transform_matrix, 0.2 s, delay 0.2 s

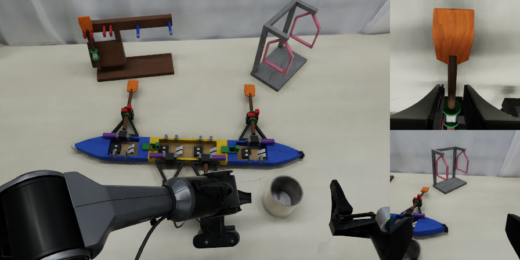R 181 -299 205, 97 1 -23, 3 -100 8, 100. L 217 -34 43, 30 2 -96, 2 100 3, 23. Camera -12 7 713, 52 -2 -85, -2 -100 2
right matrix: 0.231 0.029 0.973 0.181 0.086 -0.996 0.009 -0.299 0.969 0.082 -0.232 0.205; gripper: 0.100
left matrix: -0.955 0.015 0.295 0.217 0.022 1.000 0.021 -0.034 -0.295 0.027 -0.955 0.043; gripper: 0.023

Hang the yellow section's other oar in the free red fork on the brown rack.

right matrix: 0.230 0.029 0.973 0.181 0.087 -0.996 0.009 -0.299 0.969 0.083 -0.232 0.205
left matrix: -0.953 0.008 0.304 0.223 0.015 1.000 0.023 -0.035 -0.304 0.026 -0.952 0.036; gripper: 0.020
